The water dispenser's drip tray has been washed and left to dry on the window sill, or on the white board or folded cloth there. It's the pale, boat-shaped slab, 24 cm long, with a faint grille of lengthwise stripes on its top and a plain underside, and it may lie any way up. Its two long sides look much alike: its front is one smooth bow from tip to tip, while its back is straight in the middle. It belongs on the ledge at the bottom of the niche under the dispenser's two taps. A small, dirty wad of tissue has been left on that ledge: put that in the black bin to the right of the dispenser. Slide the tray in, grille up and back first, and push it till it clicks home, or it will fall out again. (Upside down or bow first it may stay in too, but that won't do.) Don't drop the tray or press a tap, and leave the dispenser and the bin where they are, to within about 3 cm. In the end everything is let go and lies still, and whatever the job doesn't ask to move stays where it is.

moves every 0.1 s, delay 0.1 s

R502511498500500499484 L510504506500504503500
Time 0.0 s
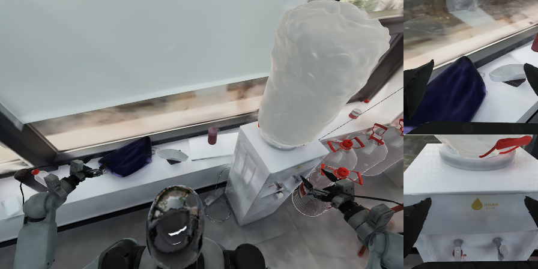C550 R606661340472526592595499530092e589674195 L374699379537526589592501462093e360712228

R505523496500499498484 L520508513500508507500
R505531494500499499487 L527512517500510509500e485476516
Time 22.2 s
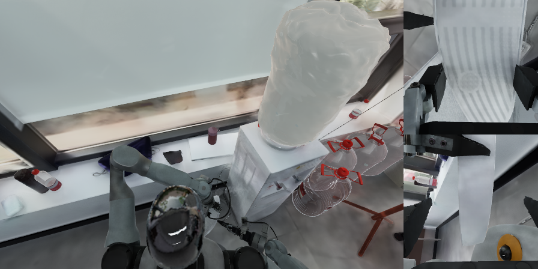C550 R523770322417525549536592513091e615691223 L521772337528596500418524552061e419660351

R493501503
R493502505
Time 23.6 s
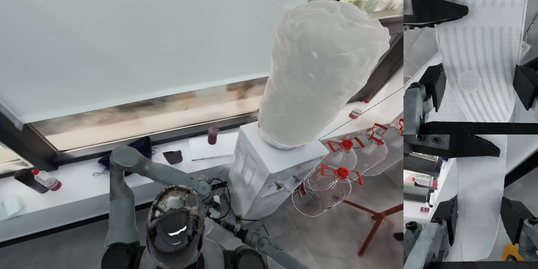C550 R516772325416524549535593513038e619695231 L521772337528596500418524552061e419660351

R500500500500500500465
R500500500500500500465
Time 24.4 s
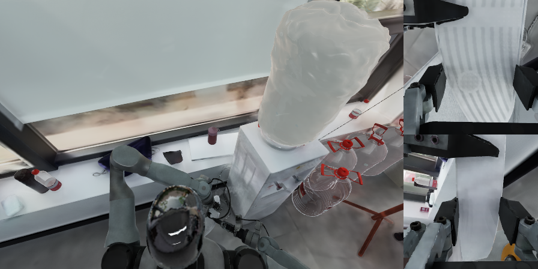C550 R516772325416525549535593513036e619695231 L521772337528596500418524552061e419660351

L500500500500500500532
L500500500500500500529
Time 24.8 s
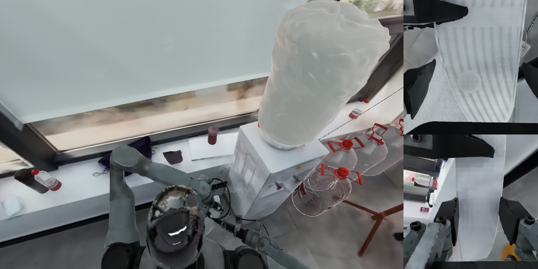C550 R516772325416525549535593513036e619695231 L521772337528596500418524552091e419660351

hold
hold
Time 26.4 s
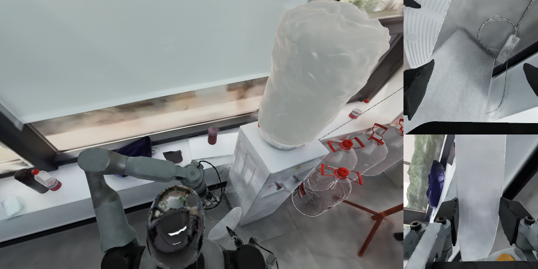C550 R537770312449524583540592498036e593680197 L512741337528596501418524551092e403646340

R534500486500517501490e459491474
R536500488500516501490
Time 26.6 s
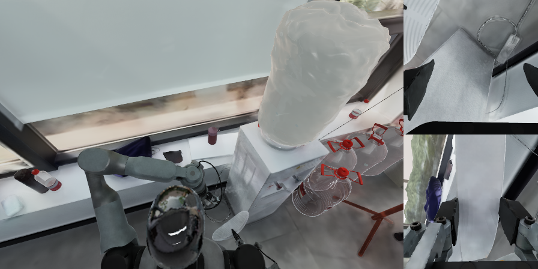C550 R544769309460523589538592493036e585677192 L512741337528596501418524551092e403646340

R536499490501515501490
R536499492501513502490
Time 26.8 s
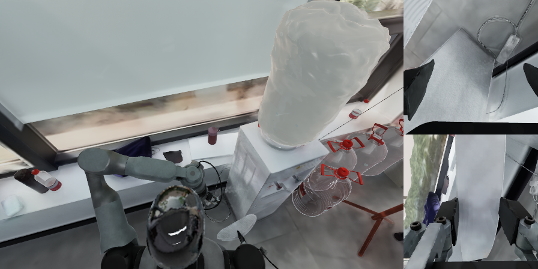C550 R553769307473522594536593489036e578676188 L512741337528596500418524552092e403646340

R536500494501511503490e477502489
R537500497501509503490e480506490
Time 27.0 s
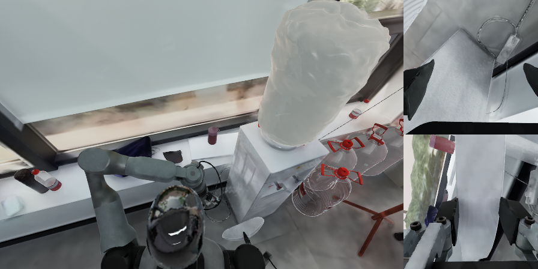C550 R558769306478521595533593487036e575676187 L512741337528596500418524552092e403646340

R539498500502509502490
R537498503502506503490
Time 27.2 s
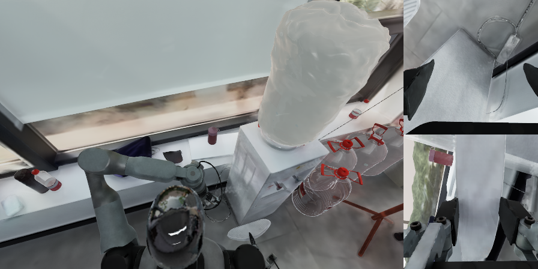C550 R566769305484520597530594486036e572677185 L512741336528596500418524552092e403646340

R536499504502504504490
R535499507502502504490e504513501
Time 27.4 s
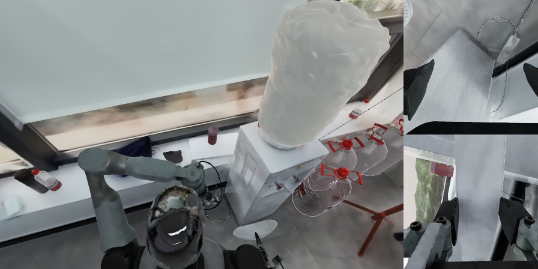C550 R574768306488518598526596486036e572678185 L512741336528596500418524552092e403646340

R535500509502501504490e506515501
R536499513502500504490
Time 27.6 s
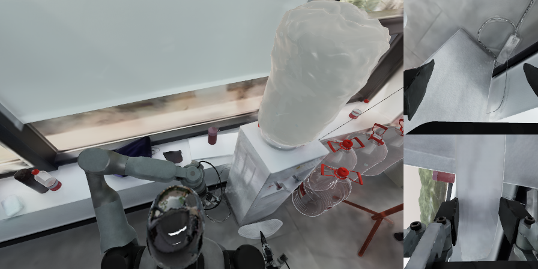C550 R582768308489515598521597487036e574682185 L512741336528596500418524552092e403646340

R534499514502499504490
R533498516503497504490
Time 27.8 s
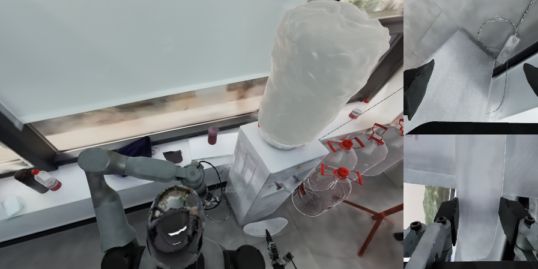C550 R587768310488514598518598488036e576684187 L512741336528596500418524552092e403646340

R533499516503496505490
R533500519503495505490
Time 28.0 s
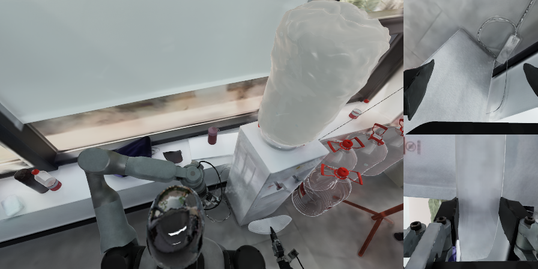C550 R594767313485511598515599491036e582687189 L512741336528596500418524552092e403646340

R532501519502494505490
R531500521503493505490
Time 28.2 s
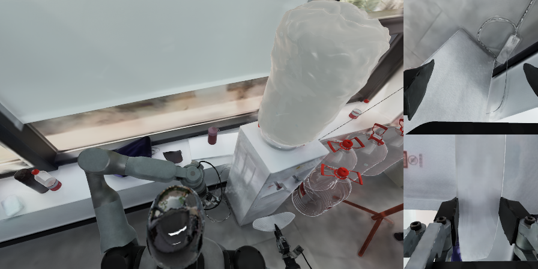C550 R600767317481509598510599493036e588690193 L512741336528596500418524552092e403646340

R531500522503492505490
R520501514501496502490
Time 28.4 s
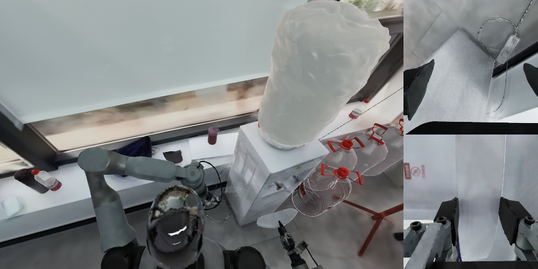C550 R605767321475505597506600496036e594694198 L512741336528596500418524552092e403646340

R516502513501497502490e525499524
R514502515502495504490e530498531
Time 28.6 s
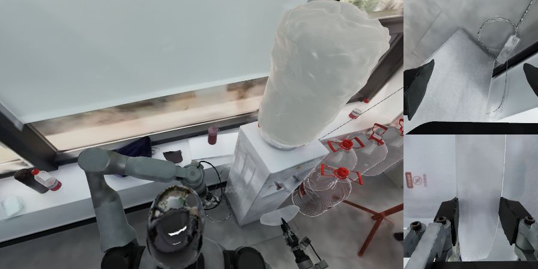C550 R609767324472503596504600498036e599695203 L512741336528596500418524552092e403646340

R514502517501494502490
R510503509
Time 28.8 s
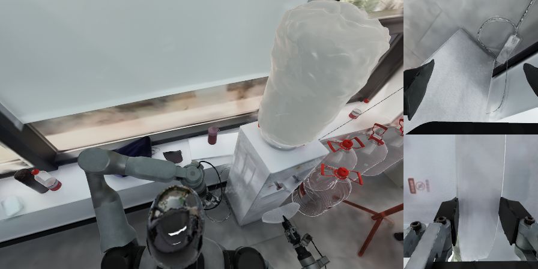C550 R612767327468501595502600499036e605695208 L512741336528596500418524552092e403646340

R504502509
R500502510500499501490e514494518
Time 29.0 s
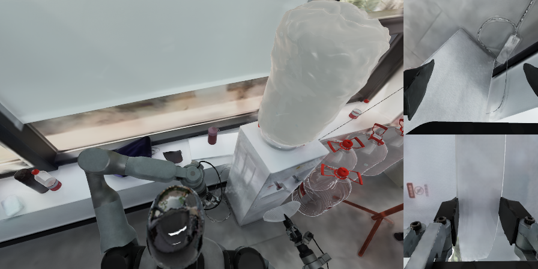C550 R613768329467501594502600499036e607696212 L512741336528596500418524552092e403646340

R499501511e516492521
R498503508
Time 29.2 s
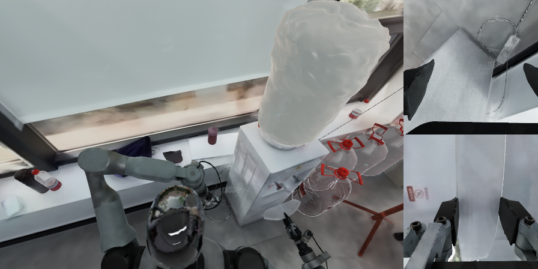C550 R614767332467500594501600500036e609695214 L512741336528596500418524552092e403646340

R499502506
R500501507500500501490
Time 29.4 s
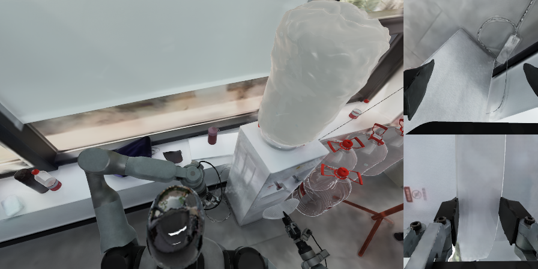C550 R613768333466501594501600499036e611694216 L512741336528596500418524552092e403646340

R500501508e509497514
R500502507e510496515
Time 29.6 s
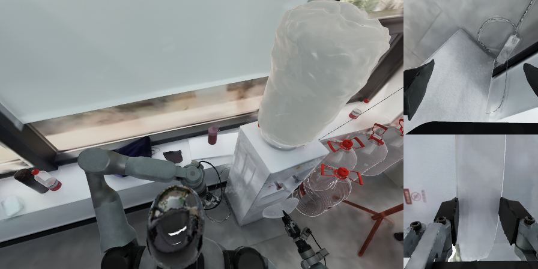C550 R613768334466500594500600500036e612694218 L512741336528596500418524552092e403646340

R499502505500498500490
hold
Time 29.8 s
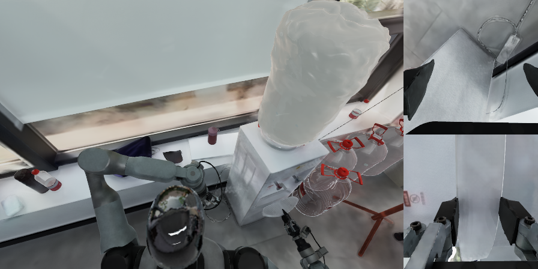C550 R613768336466500594500600500036e614694220 L512741336528596500418524552092e403646340

hold
hold
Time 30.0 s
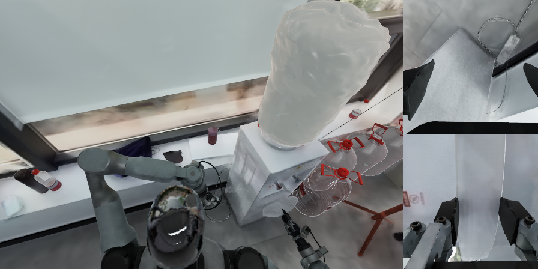C550 R613769336465500594500600500036e614694221 L512741336528596500418524552092e403646340

hold
R494501511500501500490
R489502520
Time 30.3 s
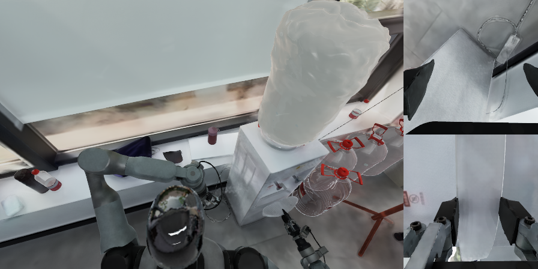C550 R613769337466500594500600500036e614694222 L512741336528596500418524552092e403646340

R486500521500501500490
R490500518
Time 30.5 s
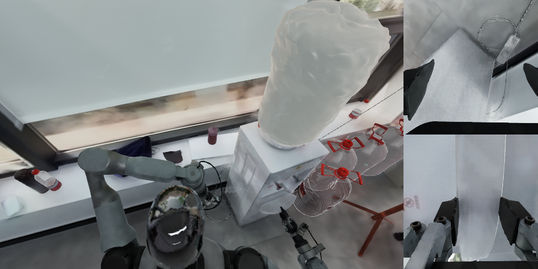C550 R611769341467501594500600500036e615695222 L512741336528596500418524552092e403646340

R492500514
R495499510e505499509
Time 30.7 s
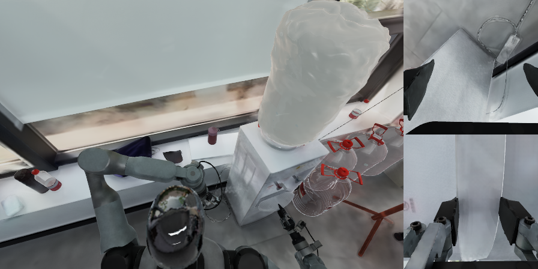C550 R609770344467501594500600499036e615695224 L512741336528596500418524552092e403646340

R497500507e505498509
R496501507
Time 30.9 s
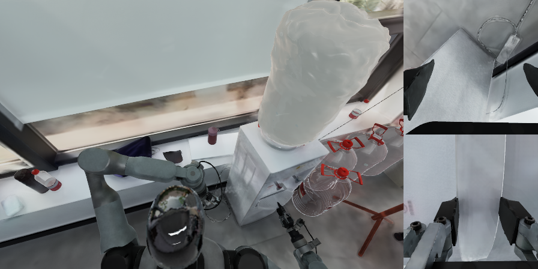C550 R609769346467500594500600500036e616695225 L512741336528596500418524552092e403646340

R497501505
R498500504
